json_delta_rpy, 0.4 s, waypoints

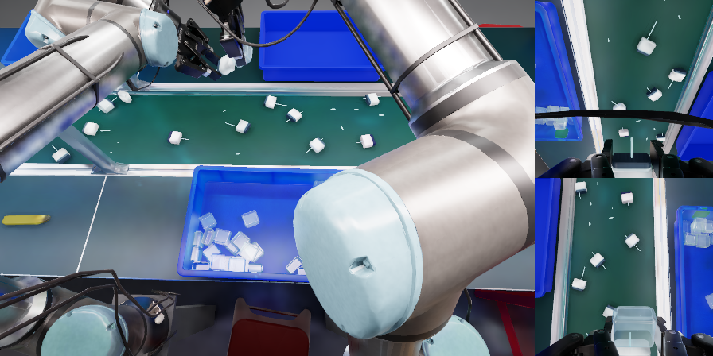R 568 65 342, 0 -17 -99, -100 0 0, 44. L 569 130 300, 1 -64 -77, 100 1 0, 43. Camera 74 -7 765, 41 2 -91, 2 -100 -1

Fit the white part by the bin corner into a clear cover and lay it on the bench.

{"right": {"position": {"x": -0.1, "y": 0.1, "z": -0.3}, "rotation": {"roll": -0.1, "pitch": 0.1, "yaw": 0.1}, "grip": 0.04}, "left": {"position": {"x": -0.8, "y": -9.8, "z": 4.1}, "grip": 0.03}}
